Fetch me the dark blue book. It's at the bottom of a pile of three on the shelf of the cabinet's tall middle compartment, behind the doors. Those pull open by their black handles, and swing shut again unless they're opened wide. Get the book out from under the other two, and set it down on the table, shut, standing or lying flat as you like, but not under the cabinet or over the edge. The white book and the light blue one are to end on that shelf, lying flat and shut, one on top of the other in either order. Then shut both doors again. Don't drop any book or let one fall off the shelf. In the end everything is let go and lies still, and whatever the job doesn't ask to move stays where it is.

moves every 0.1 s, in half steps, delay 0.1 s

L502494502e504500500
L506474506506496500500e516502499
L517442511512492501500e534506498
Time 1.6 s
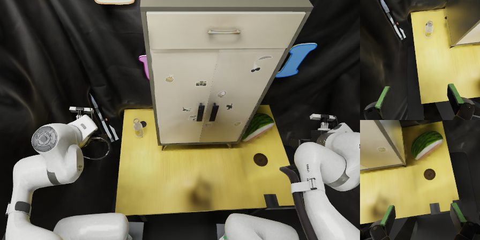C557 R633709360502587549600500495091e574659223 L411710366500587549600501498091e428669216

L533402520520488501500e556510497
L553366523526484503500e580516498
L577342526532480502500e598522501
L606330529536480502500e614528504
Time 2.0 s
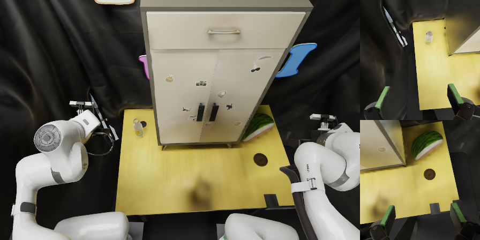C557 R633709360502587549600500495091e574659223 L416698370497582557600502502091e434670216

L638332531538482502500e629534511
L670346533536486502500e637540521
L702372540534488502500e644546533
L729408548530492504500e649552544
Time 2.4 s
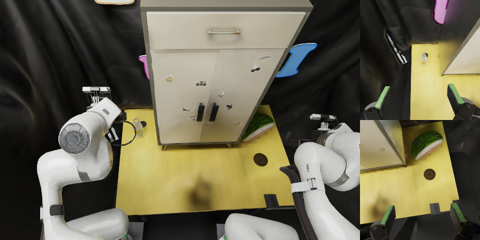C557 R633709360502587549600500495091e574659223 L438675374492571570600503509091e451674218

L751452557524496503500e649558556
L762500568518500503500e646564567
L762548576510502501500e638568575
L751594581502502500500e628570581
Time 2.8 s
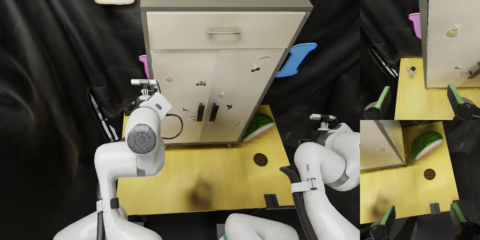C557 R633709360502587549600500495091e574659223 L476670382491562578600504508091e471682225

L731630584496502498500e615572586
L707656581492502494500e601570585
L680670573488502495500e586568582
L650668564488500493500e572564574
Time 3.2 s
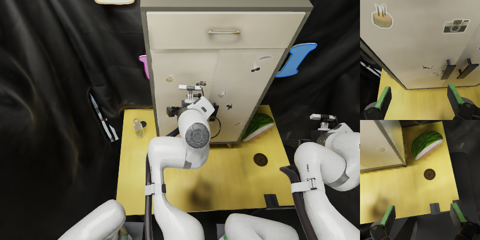C557 R633709360502587549600500495091e574659223 L511692393495566575600504504091e486691236

L619650552488500493500e557558565
L590620539490498493500e545548552
L562576529494498494500e530534536
L537536518500498494500e519522523
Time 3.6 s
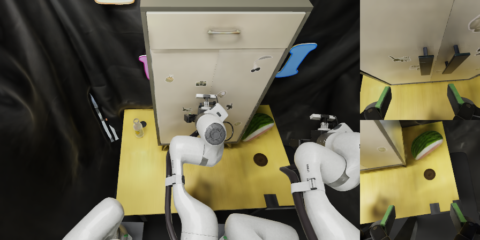C557 R633709360502587549600500495091e574659223 L528716400497572569600503502091e494697244

L523510511502498494500
L516498507502496496500
L514496505
L514496505
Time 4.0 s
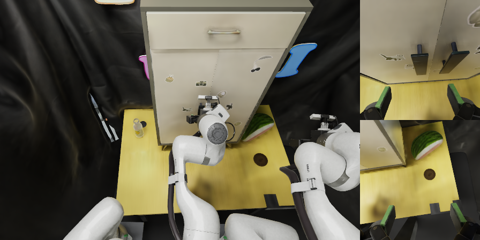C557 R633709360502587549600500495091e574659223 L530719401497573569600502502091e496699246

L510496507
L508498508
L504500506
L502502504
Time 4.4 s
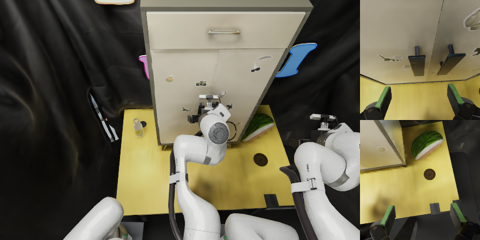C557 R633709360502587549600500495091e574659223 L531719402498572569600500503091e496699247

L502504500
L500504498
L500502496
hold
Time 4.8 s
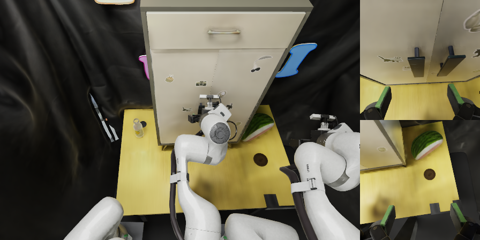C557 R633709360502587549600500495091e574659223 L532719402497572569600501504091e497700247

hold
hold
hold
L495510526500502498465
L493520554500502498465
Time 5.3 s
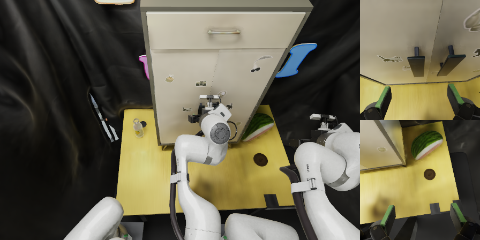C557 R633709360502587549600500495091e574659223 L532719402497572569600501504089e497701248

L493520554500502498469
L495520564502504500480
L501514564502506500490
L507510556504506500500
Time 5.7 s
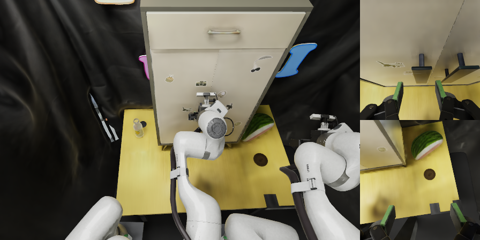C557 R633709360502587549600500495091e574659223 L529723409496573568600499506056e499701252

L508506548502508500500
R479504521502498500465 L512500533502508500460
R456508542502496500465 L513496519502508500460
R449508551502496500467 L513492511502508500460
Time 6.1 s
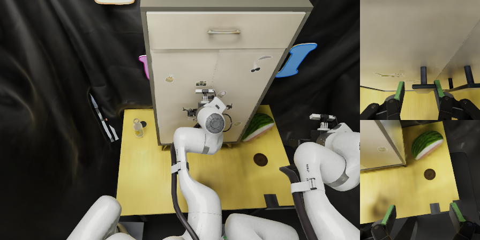C557 R633710361502587549600500495084e575659223 L529725415496573569600500506047e501702258

R439510563504498500478 L510492507502508500460
R435510567504498502488 L500494508502506500469
R432512572506498502500 L500494508502506500469
R449508557 L500494508502506500469
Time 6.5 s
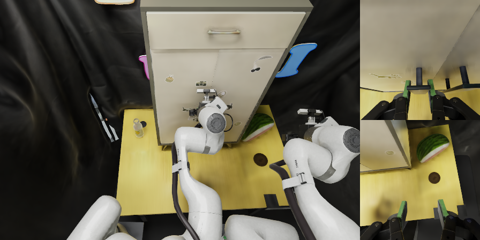C557 R625711367501587550600500498056e577657225 L531725415496572569600500506032e501702258

R449508557 L498494496502512500490
R445508559506500502500 L497494486502518500490
R433508568506498502500 L497494474502522500490
R447508555 L497494474502520500490
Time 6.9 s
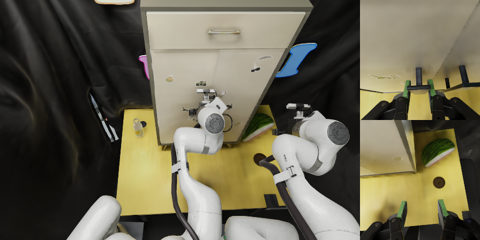C557 R617712375500586551600500500056e579654229 L531725415498572569600500504032e500701258

R443508553504500502500 L492494458500526500490
R439508555506500502500 L487494447500532500490
R427506560508500502500 L485494435500538500490
R440506547506500502500 L485494443500532500490
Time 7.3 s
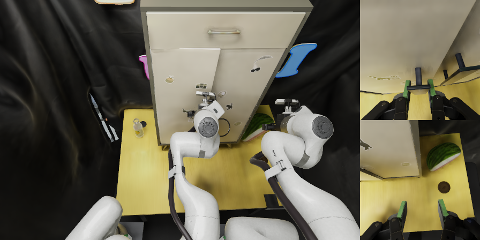C557 R607714384499585553600500502056e580651234 L530725410506572569600500492032e498697252

R436508543506500502500 L481494439500532500490
R432506544508500502500 L477494437500534500490
R418506546510500503500 L474494431500538500490
R434506535508500504500 L477494443500532500490
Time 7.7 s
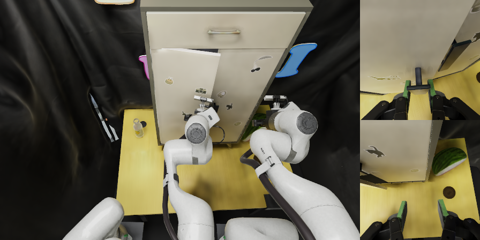C557 R597715390499584555600499504056e580649239 L528725403516572568597500478032e492692245

R430506532508502504500 L473494443500532500490
R427506530510502503500 L469494442500534500490
R414506533512502501500 L465494436502538500490
R431506524510502501500 L469494448502530500490
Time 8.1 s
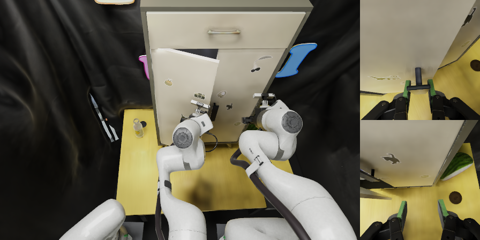C557 R586716395498582557600499505056e580648242 L525725395525572564593500463032e486686239

R427506520510502503500 L465494450502532498490
R425504520510502503500 L461494448502532498490
R411504521512502503500 L457494444502536498490
R429504516510502503500 L464494454500530500490
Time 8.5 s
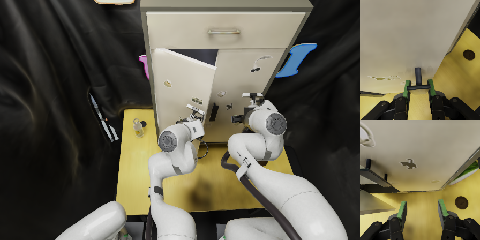C557 R575717398498579561600499505056e578647244 L521725389535572560587500450032e479680235

R427506516510502503500 L460494454500530500490
R425506516510504503500 L456492454500532500490
R413506519512504503500 L447492451500536498490
R433504516510504501500 L456492460502530498490
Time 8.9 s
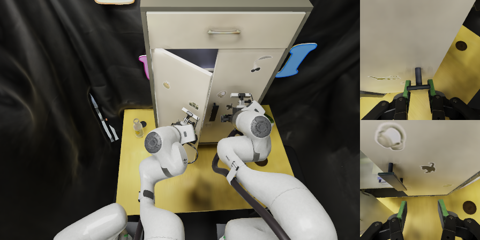C557 R563718400497577564600500505056e575646246 L516725383543572554578500438032e472674232

R441510529510502501500 L452492460502530498490
R448514545510504499500 L448492461502532498490
R445518555510504499500 L442492459502536498490
R458522572506504500500 L428492456502544498490
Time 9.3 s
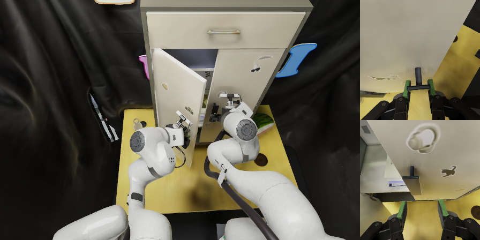C557 R552719402497574568600500505056e571645250 L510725377551572547568500426032e465671230

R474524585 L415492452502548498490
R492514575 L432492463500538498490
R497510566 L426492468500540498490
R497506556 L420492470500542498490
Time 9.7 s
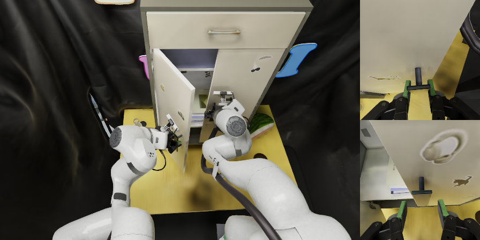C557 R548724410498573568600499504056e567643260 L500725371560572535550500414032e460667230

R494500542 L435492477500534498490
R496496530504500502460 L427492480500538498490
R497492520504500502460 L419492482500542500490
R499492514504500500460 L431492488500534500490
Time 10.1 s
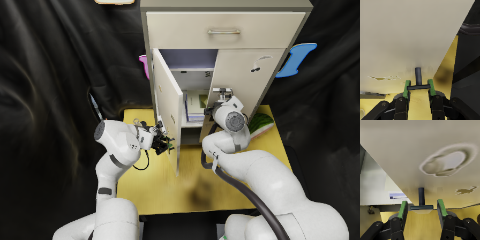C557 R548725415497573568600500504049e567642267 L491725368566572523533500406032e455661234

R499490510502500500460 L423492492500540500490
R501490510502500500467 L418492494498544500490
R499490510502500500468 L432492498498536500490
R502490494502492500468 L436492499498534500490
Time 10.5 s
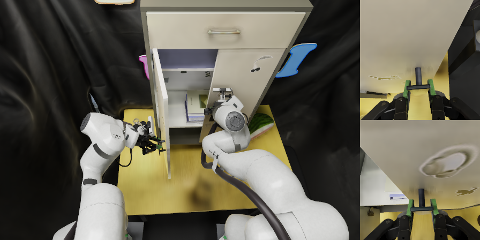C557 R548725415497573568600500504032e568642267 L480725366569572511515501401032e452655242

R505490476502482500468 L440492503498532500490
R511492447502466500490 L456492502496524500529
R520490423504454500490 L470492502496516500529
R520490429504462500490 L484492501496510500529
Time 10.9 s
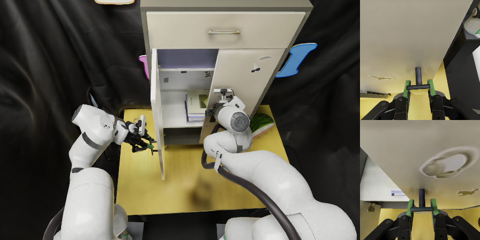C557 R548725413491574567599501512032e573642265 L472725367570571502502502400037e448650251

R528490422506460498490 L465492490496510502519
R534490418506458498490 L441492479496510502510
R534490424504460500490 L435490475496508502500
R546490416504454500490 L445494451498510506500
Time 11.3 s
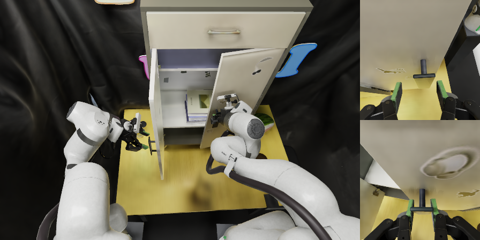C557 R551725404479573565595501530032e587643258 L466724369570572502501503400061e447648253

R553490409504448500490 L462498424501512512500
R546490427504458500490 L480498427501512512500
R556490427504456502490 L487502411505512516500
R562490427506454504490 L491506396507512518500
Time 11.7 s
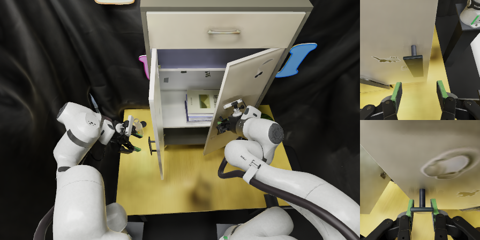C557 R556725394467574558587500549032e601649248 L460723364568573501498504400061e448649251

R553488441506464504490 L493508406505510516500
R563488441506460504490 L493510398507510518500
R569488440506456504490 L492512390507510520500
R558488455504464504490 L495512406505510516500
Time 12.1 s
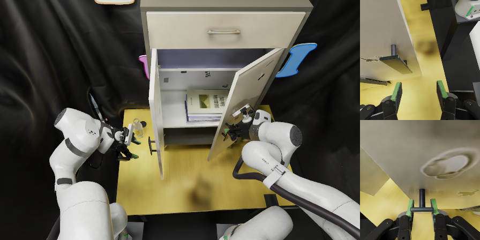C557 R563725386455574551575500566032e611657240 L459723355563578502494507400061e453656242

R566488457504460504490 L495512400507510516500
R572488456504458504490 L492514394507510518500
R558488467504466504490 L493514408505510514500
R568488468504462504490 L493514404507510516500
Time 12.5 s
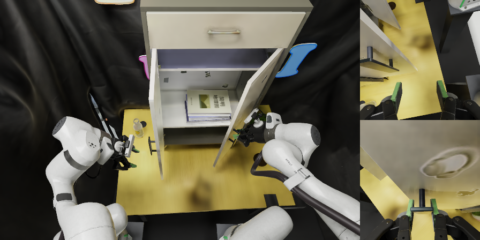C557 R572725378446574541561500579032e618664234 L457723345557582503490510401061e457665231

R577488470502456504490 L493514400507510518500e523616409
R563488477502464504490 L494514414505508514500e520598425
R571488480502460504490 L497514436505506510500
R577488482502456504490 L498516454502504508500
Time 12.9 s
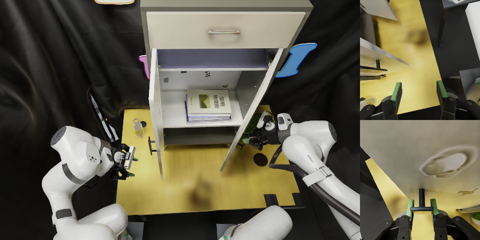C557 R581725374439573530545501589032e623668234 L457723336552585504486513402061e460675222

R563488489502464504490 L498516464498504504500
R572488490502460504490 L498514468496504504500
R576488494502458502490 L498512470494504502500
R566488497502464502490 L499508476
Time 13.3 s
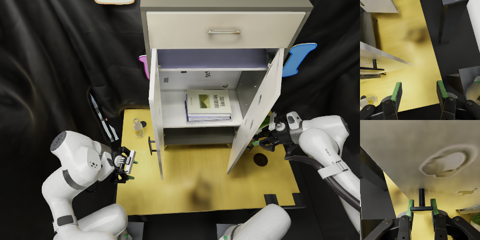C557 R591725371434573519528501596032e628670238 L456724334551586505486514402061e462679219

R564488501502464502490 L501506484e506512496
R560488505502466502490 L502502492e510510499
R556488507502468502490
R552488507500470502490
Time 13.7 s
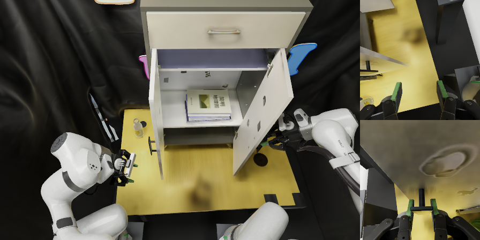C557 R600725370432573508512501599032e633671245 L456725331551586503484513402061e461681218

R538488508500478502490
R532488508500482502490
R526488509500484502490
R524488509500486502490
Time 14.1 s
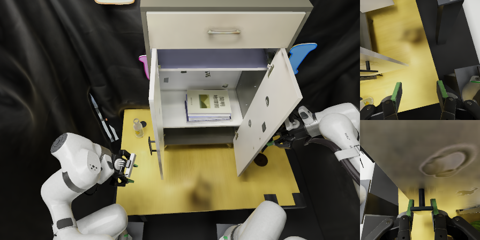C557 R605725370431573500501501600032e636671251 L456725331551586503484513402061e462681218

R524488509500486502490 Le521504511
R525488511500486502490 Le518504509
R525488511500486502490 L502498502
R518490509500488502490 L506494504
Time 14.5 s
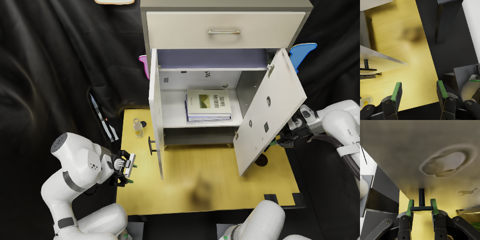C557 R608725371431573496495501600032e637672254 L456726331550587503484512402061e464681219

R512490507500492502490 L508492504
R506490508 L506492502
R504490508 L504494500
R502490508
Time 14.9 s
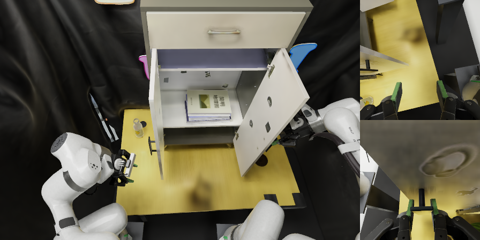C557 R610725371431573494493501600032e638672256 L456725331550586503484513402061e465681220

R502490508
R502490506
R500490506
R496490506
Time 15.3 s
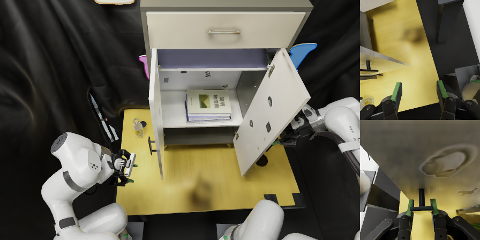C557 R610725371432573493491501600032e638672257 L456725331550586503484513402061e465681220

R496490506
R494490504
R494490504
R494490504
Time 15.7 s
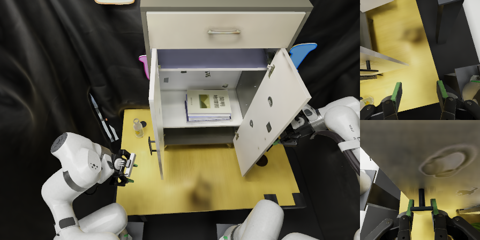C557 R611725371432573493490501600032e638671258 L456725331550586503484513402061e465682220

R492490504
R492490504502502504528 L526514501501496510531
R492490504502502504528 L554526499503492518531
R492490504502502504528 L564532499503490524527
R518494499502502500521 L572540498506488530517
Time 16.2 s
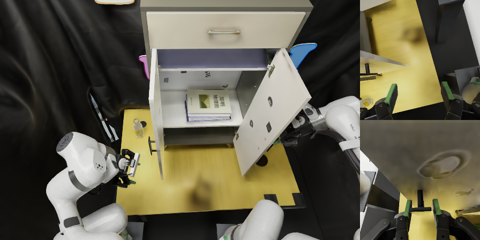C557 R611723372431572494491500600044e638671258 L461726331548588503485511402079e465684219

R541506488498500498512 L572544498508486532507
R561508483 L574548502510484534500
R555512481 L552538507509486528500
R540512460502500496500 L553536511511486527500e470548464
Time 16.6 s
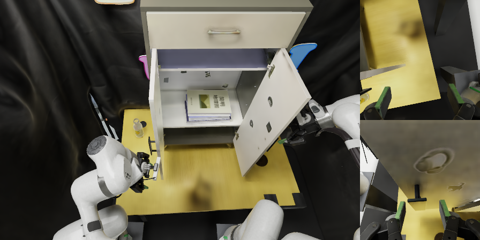C557 R616720373430571497494499600061e638671258 L473732330535594504487509401091e467696213

R521510437506502492500 L557536515511486527500e464532468
R512506415507504490500 L571540514512486529500
R506510418505502490500 L559530511509488524500
R499512412508502492500 L559532521515488521500e473502485
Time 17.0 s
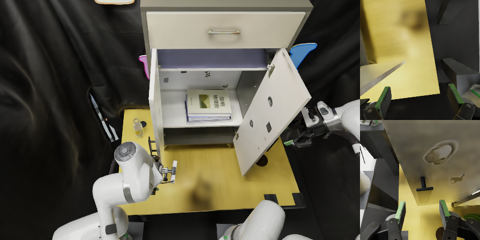C557 R620716369431573501498497600061e636671253 L482738330521597508492510401091e464702209

R493512410510504491500 L558536535519488521500e481500489
R489510404512504491500 L566544541521488521500
R490514418510504491500 L556536531515492517500
R490512414510506491500 L554536541519492513500e496484502
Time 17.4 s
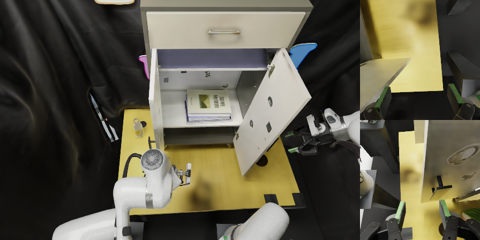C557 R621713359434575506503494600061e631671241 L491744333509598517496517402091e462705208

R487510413509506489500 L553538555525492511500e500484504
R487508407511508489500 L557544561527492511500
R477508403509512485531 L559550563528492509500
R467510400509516484531 L560550567530494508500e516498509
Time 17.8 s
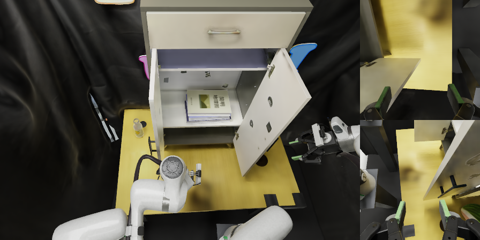C557 R621711351436576511506490599061e625673231 L498749338502596526498526404091e463707208

R459512404509518484529 L554546571532494508500e521498513
R436526429503522480519 L554544575534494508500
R416540454499524476509 L556544575532494506500
R401552479497526474500 L556544577532494506500e543510526
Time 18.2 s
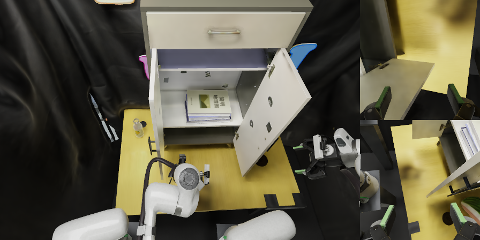C557 R616708338442579520515486598091e614679216 L507758348495590543500543410091e466710209

R396560495495526472500 L554542579534492508500e548512530
R396562503495528472500 L554540577534494508500
R400562505495528474500 L556540575534494508500
R426554502497522480500 L543526558526496505500e540504530
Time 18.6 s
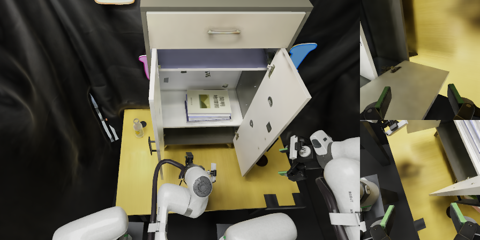C557 R603710338453585522524488596091e606681210 L513765356490583555501555416091e472714212

R428552502497522482500 L541522562528496507500e540512532
R426550504497524482500 L541522566530496508500
R416552506497528478500 L550528570533496510500
R434548503497522482500 L541518558528498509500e540518534
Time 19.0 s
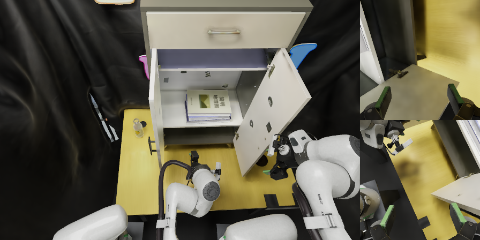C557 R590714340463590524533489594091e601681208 L520772364486575564501565424091e478717216

R438554509497526482500 L541518566533498510500e542532538
R441558515497530482500 L546520570537496510500
R435560521495532482500 L554526573537496510500
R448568537493536484500 L560530579541496512500e545580554
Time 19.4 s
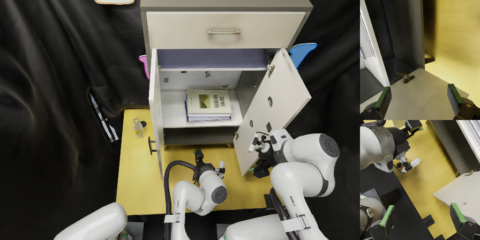C557 R578717342472593525543489589091e597679208 L526778371481567572501573432091e483722222

R463572550493538488500 L563532587545498514500e543592562
R477574559493538490500 L565532587545498514500
R488576569492540494500 L564530581541500512500
R494578576492542496500 L564524577539500512500e527588565
